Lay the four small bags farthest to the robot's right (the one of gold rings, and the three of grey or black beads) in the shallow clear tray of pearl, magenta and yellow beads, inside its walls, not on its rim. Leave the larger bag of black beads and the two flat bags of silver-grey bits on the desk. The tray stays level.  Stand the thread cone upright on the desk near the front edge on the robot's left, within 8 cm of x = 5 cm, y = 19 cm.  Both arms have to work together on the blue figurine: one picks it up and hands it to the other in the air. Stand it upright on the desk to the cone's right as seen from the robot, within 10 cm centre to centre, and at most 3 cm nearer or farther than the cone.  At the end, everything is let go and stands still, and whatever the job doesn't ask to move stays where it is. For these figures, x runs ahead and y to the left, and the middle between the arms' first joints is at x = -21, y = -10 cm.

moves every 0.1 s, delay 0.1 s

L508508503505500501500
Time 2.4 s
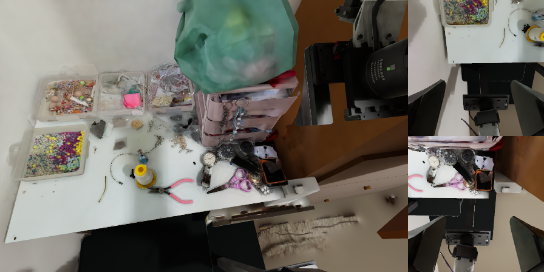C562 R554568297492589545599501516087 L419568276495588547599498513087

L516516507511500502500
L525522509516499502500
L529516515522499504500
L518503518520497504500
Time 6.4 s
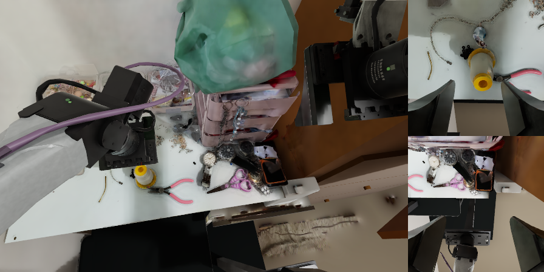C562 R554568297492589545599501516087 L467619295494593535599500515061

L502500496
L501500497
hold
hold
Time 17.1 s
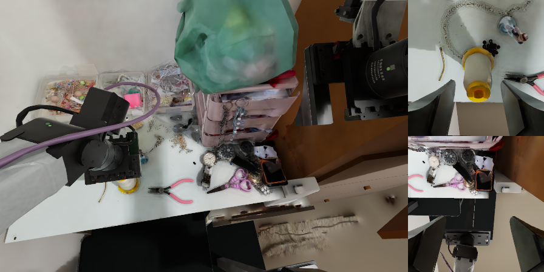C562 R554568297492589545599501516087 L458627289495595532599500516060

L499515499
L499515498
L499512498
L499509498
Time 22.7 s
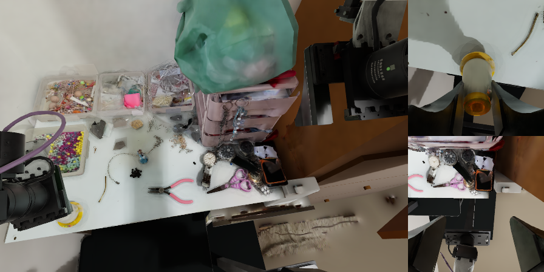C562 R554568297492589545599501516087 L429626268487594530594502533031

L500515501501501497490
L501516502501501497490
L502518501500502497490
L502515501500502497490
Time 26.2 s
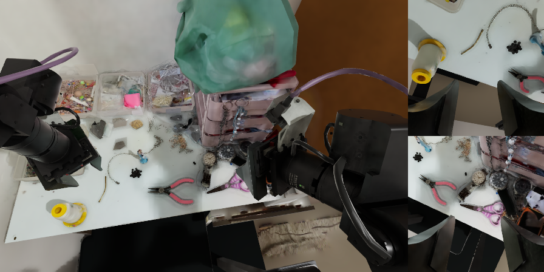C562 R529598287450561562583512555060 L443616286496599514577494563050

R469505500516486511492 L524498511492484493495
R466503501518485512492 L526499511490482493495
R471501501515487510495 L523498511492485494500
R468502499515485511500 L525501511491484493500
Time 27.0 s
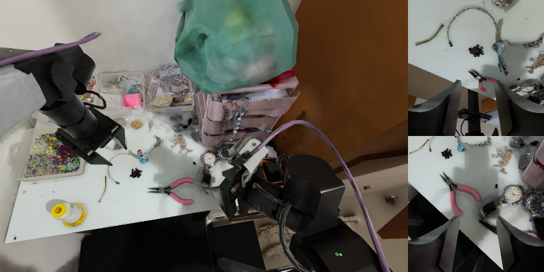C562 R513613282428543554564511576050 L455619298506600503556494583045

R474498499514487509500 L521500506491487495500
R477497499512488508500 L519499504492489495500
R480494500511490507500 L517499502492490496500
R483491501511491507500 L515498500492491497500
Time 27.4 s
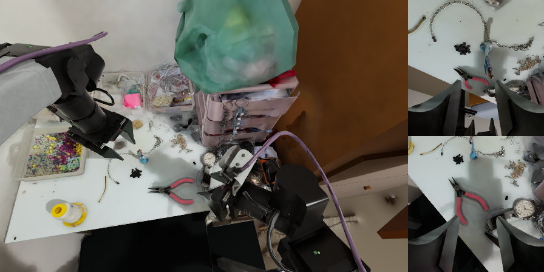C562 R507617281420534549555507583050 L459622303511599500545495589045

R485491500510491506500 L514498499493492497500
R486493499509492505500 L513498498493494497500
R487494498509492505500 L513498497493494497500
R487495498509492504500 L513498499493494498500
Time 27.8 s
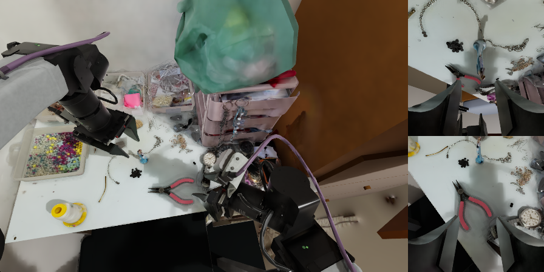C562 R505618281417531546550506586050 L461622305514599498540496591045

R488495498508493504500 L512499498493495498500
R490492499508494504500 L511498495494496498500
R493491499507495503500 L508497493495497499500
R495491500506496503500 L507496492495498499500
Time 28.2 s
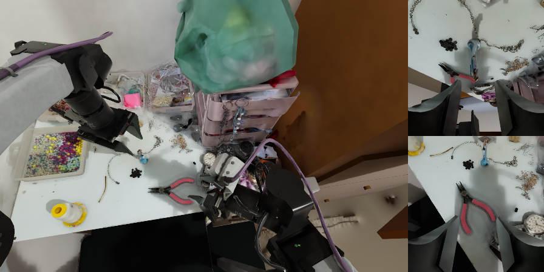C562 R502619281415528544547504588050 L463623306516599497537497593045

R495492499505496502500 L507496492495499500500
R496493499504496502500 L507496492495499500500
R496494499504497502500 L506496492495499500500
R497495499503497502500 L505497493496499500500
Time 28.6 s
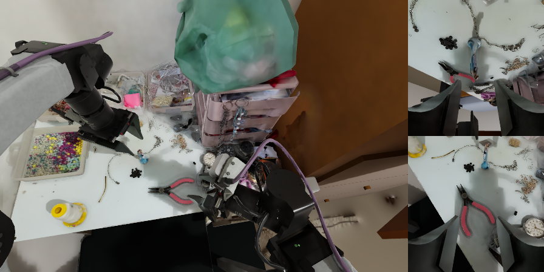C562 R502618281414527543546503589050 L463623306516599496536498593045

R498497500502498501500 L503498495497499500500
L501499497
hold
hold
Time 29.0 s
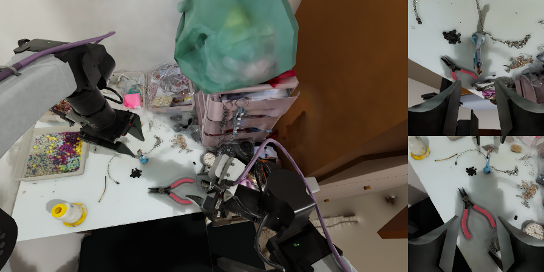C562 R501617280413524542543501590050 L464622304516599493535501594045

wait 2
L501507500
L502512500
L503513499
L502516500
L501517501
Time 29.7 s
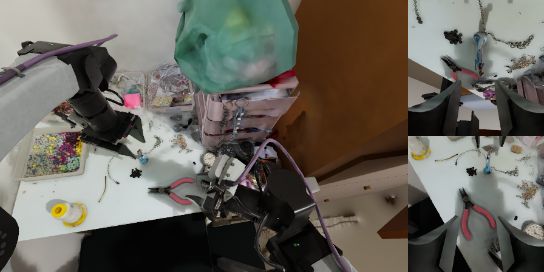C562 R501617280412524542543501590050 L465623303516598492536502593045

L500517503
L500517503
L500516503
L499516503
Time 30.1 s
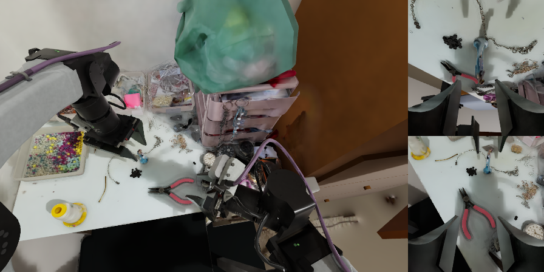C562 R501617280412524542543501590050 L465626303516598492536502593045

L500514503
L500511503
L499509502
L499507501
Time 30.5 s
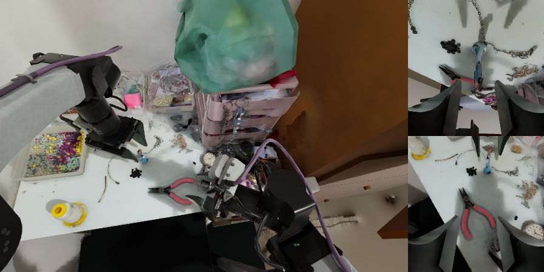C562 R501617280412524542543501590050 L465628304516598492536502593045

L499507501
L499507501
L499505501
L499503501
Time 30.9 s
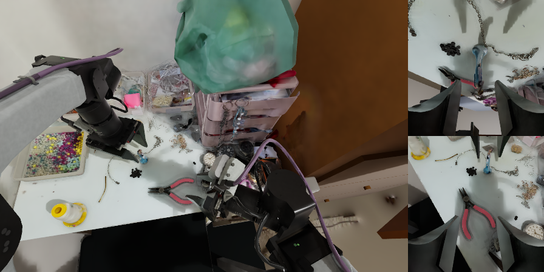C562 R501617280412524542543501590050 L465630303516598492536502593045

hold
hold
hold
hold
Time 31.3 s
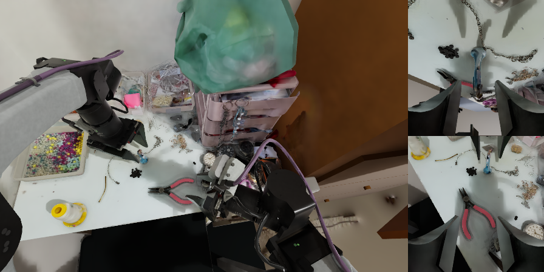C562 R501617280412524542543501590050 L465630304516599493536501593045

hold
hold
L500499500500500500460
L500498500500501500460
L500498500500501500474
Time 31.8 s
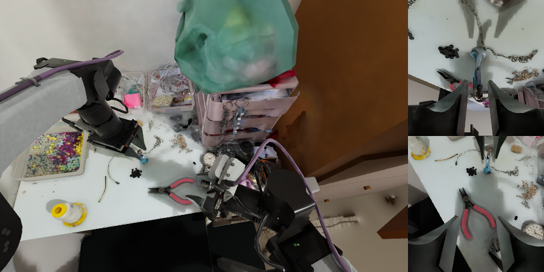C562 R501617280412524542543501590050 L465631304516599493536501593020

L500499500500500500488
L500499500500500500488
L500499500500500500488
L500493500
L500486500
L500481500
L500476500
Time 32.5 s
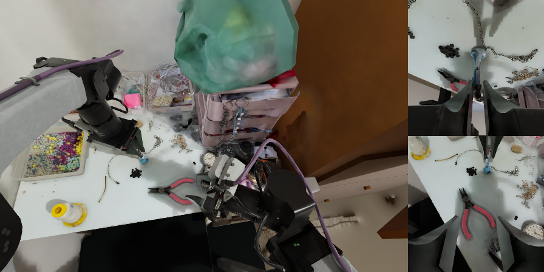C562 R501617280412525542543501590050 L465629304516599493536501593013

L500480499
L500485497
L500489497
L500490498
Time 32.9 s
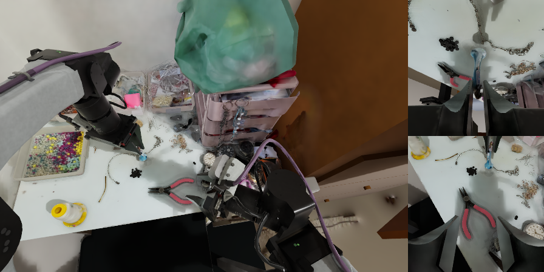C562 R501617280412525542543501590050 L465627304516599493536501593013

L500490499
L500490500
L500491500
L500493500
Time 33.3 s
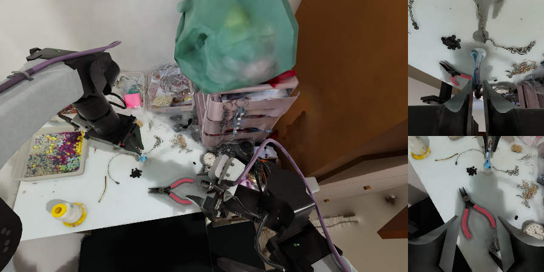C562 R501617280412525542543501590050 L465626304516598492536502593013

L500494500
L500495501
L500495501
L500496501
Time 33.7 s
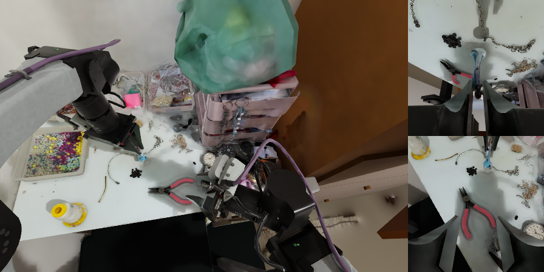C562 R501617280412525542543501590050 L465625304516598492536502593013

hold
hold
hold
hold
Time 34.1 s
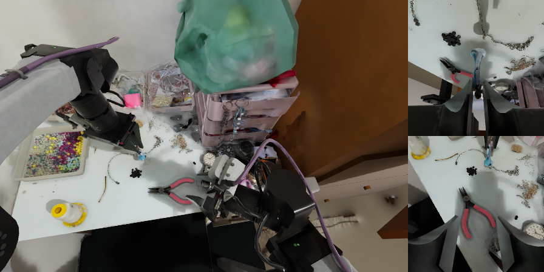C562 R501617280412525542543501590050 L465624304516599493536501593013

R488495504499499497500 L502499494
R476491508498497495500 L505497487
R465496512499495496500 L506496481500499500490
R464505515500496498500 L508498477
R477510511 L508502484
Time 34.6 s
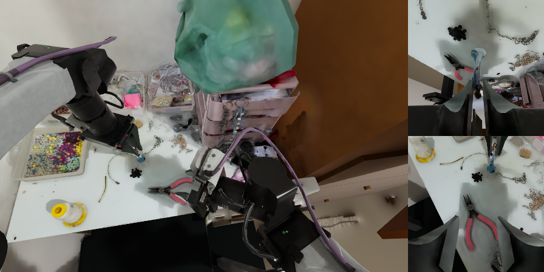C562 R493618282412531535538503592050 L466621300516599494536500593013

R478502513506499505500 L507505488499498500490
R476491517510499510500 L506506491
R474492516510498511500 L506506490
R477489514510498512500 L507505492
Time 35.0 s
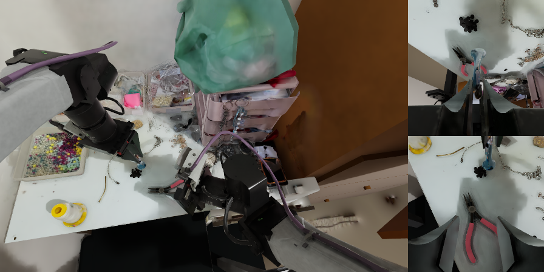C562 R488627283412535532537506593050 L467620295515599493535502594013

R479483513511498513500 L507505493
R481482511511498513500 L506505494501498499490
R482483508510498512500 L505506494
R484484506509498512500 L505506495
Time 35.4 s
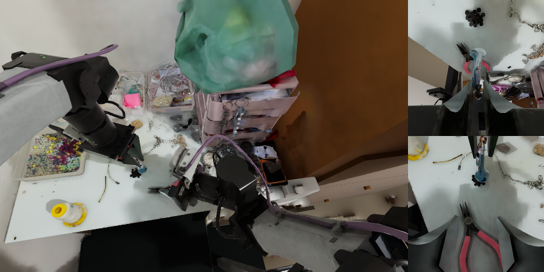C562 R484629286410528533535504593050 L468619293516599493534501594013

R485484505508498511500 L506506496
R486485505507498511500 L506506496
R487485503507497510500 L506506495
R489485502506497508500 L505507497
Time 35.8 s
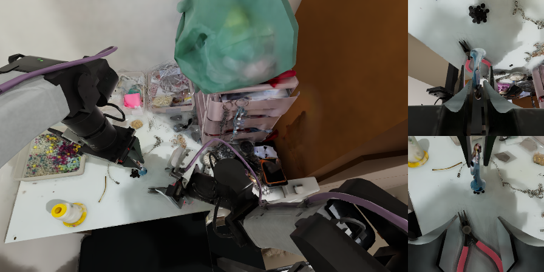C562 R481629288408522533535503594050 L468619291516598493533501594013

R490483501506497507500 L504507499
R491483500505497506500 L503508500
R492486499504497505500 L503508500
R493488499503497505500 L503508500
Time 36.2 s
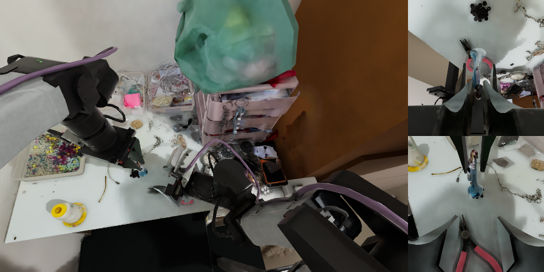C562 R480628288408519534535502594050 L469618291516598494533501594013

R494488499503497505500 L503507500
R495490498503498504500 L502504501
R496494498502498502500 L501502501
R498497498
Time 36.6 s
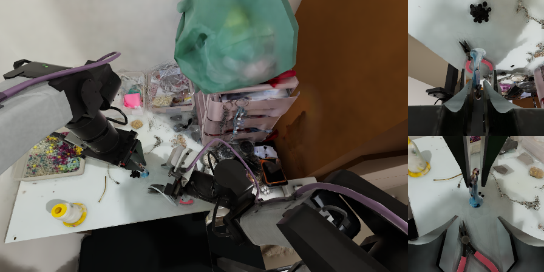C562 R479626289407515533533501594050 L470620291516598494533500594013

hold
hold
hold
hold
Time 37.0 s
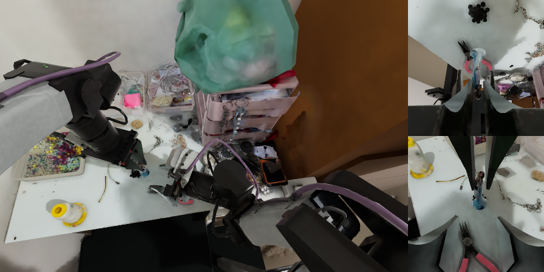C562 R478625288406515532532501595050 L470620291516598494533500594013

R493501504
R486502507
R487503506
R489507506
R492508506498503499500
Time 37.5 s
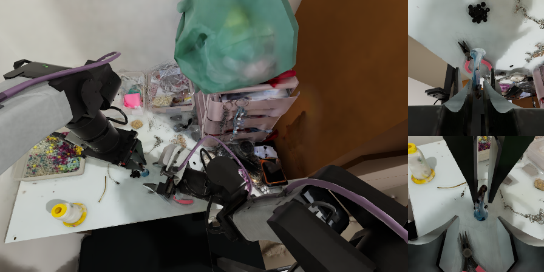C562 R474624289405513529529499596050 L470620291516598494533500594013

R490508508498504499500
R491506508499504499500
R495504508499504499500
R496504508499504499500
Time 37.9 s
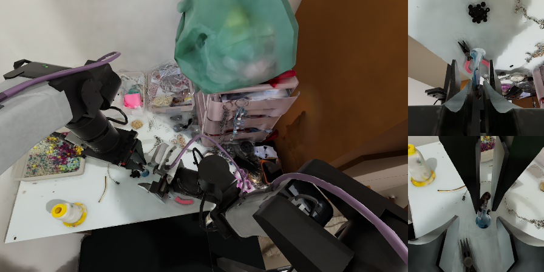C562 R470626289405513528529500596050 L470620291516598494533500594013

R496506508499504499500
R494507507499504498500
R494507507499504498500
R497506506499504498500
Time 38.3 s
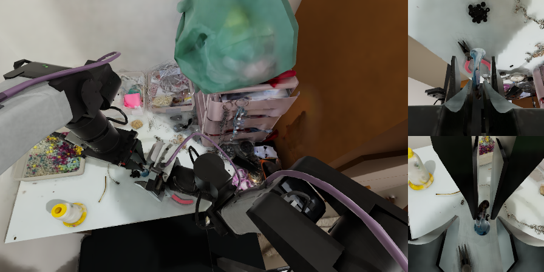C562 R468625290405513528529500596050 L470620291516598494533500594013

R501507506498504498500
R503509504498504498500
R503509504498504498500
R503508504498504498500
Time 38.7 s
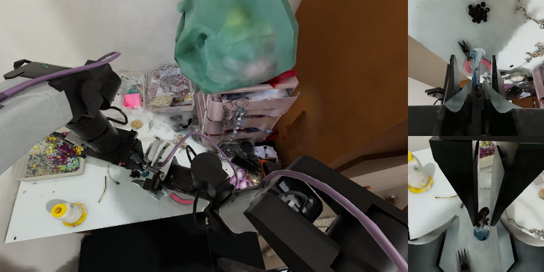C562 R467625291405512528529500596050 L470620291516598494533500594013

R503506504499504498500
R502505504499503498460
R502505502499502499460
R501505500499501499466
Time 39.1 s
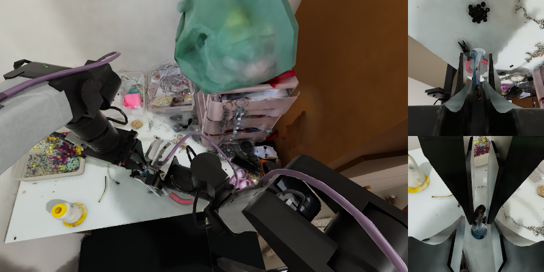C562 R468626292406513531531500595024 L470620291516598494533500594013

R500503499499500499488
R500503499499500499489
R500503499499500499489
R501503499499500499489
R500503499
R500503499
R500503499
R501503499
R501502499
R501502499
R500502499
R501502499
R501502499
R501502499
R501502499
R501502499
R500502499
R501502499
R501502499
R500502499
R500502499
R500502499
L501500500500500500536
L501500500500500500536
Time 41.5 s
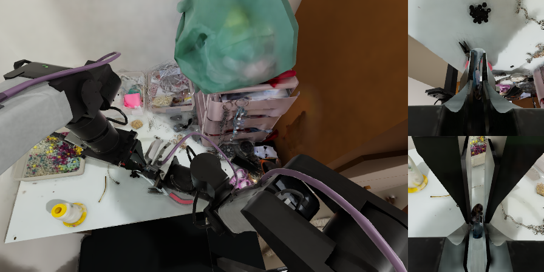C562 R468627292406514532532501595012 L469620291516598494533500595016

L500500500500500500528
R499491503504500503490
R499489504505501504490
R499488505505501504490
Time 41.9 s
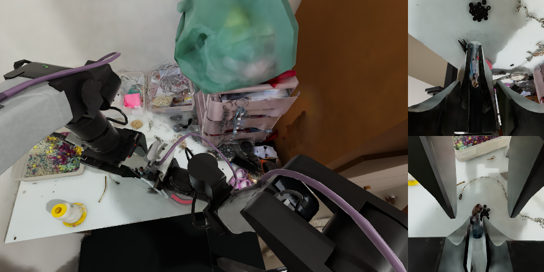C562 R468630291407519531532503595012 L470620291517598494533500595047

R499489504504500504490
R499490503504500504490 L498488501
R499492503503500503490 L498476501
R499495501 L494468508
